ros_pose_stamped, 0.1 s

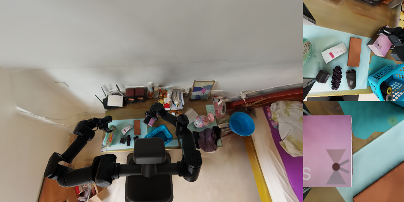R 442 -32 31, -8 4 -100, 52 85 0, 106. L 324 312 240, 8 -49 -87, -99 -17 0, 90. Camera 56 -3 1396, 39 -2 -92, -3 -100 1
right_pose: {position: {x: 0.4419, y: -0.0321, z: 0.0312}, orientation: {x: -0.271, y: -0.961, z: -0.011, w: 0.043}}
right_gripper: {position: 0.1057}
left_pose: {position: {x: 0.3242, y: 0.3120, z: 0.2402}, orientation: {x: 0.739, y: -0.622, z: 0.197, w: 0.167}}
left_gripper: {position: 0.0899}

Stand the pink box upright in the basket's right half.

right_pose: {position: {x: 0.4427, y: -0.0312, z: 0.0323}, orientation: {x: -0.271, y: -0.962, z: -0.012, w: 0.044}}
right_gripper: {position: 0.1066}
left_gripper: {position: 0.0898}
